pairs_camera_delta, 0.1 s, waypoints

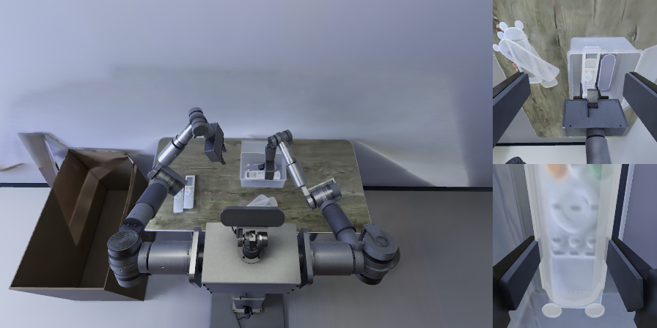R 117 56 1503, 0 52 85, 2 -85 52, 42. L -105 -37 1278, 29 51 81, 4 -85 52, 61. Camera 1370, 1 -52 -86

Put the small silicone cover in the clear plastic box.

R: position x=+0 y=+2 z=+3 rotation rx=-0.3 ry=+0.2 rz=+0.0 grip=+13 | L: position x=+0 y=+0 z=+0 rotation rx=+0.1 ry=+0.0 rz=-0.5
